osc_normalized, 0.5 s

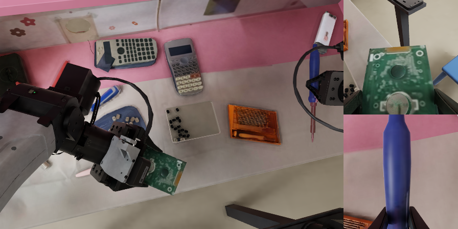R 333 -379 102, 51 2 -86, -16 -98 -11, 20. L 232 31 115, -45 -74 -51, -82 56 -9, 66. Camera 203 42 582, 24 -16 -96, -21 -97 10

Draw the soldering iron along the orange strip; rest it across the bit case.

[-0.125, 0.299, 0.163, 0.097, -0.331, 0.186, 0.99, 0.000, 0.000, 0.000, 0.000, 0.000, 0.000, 0.49]
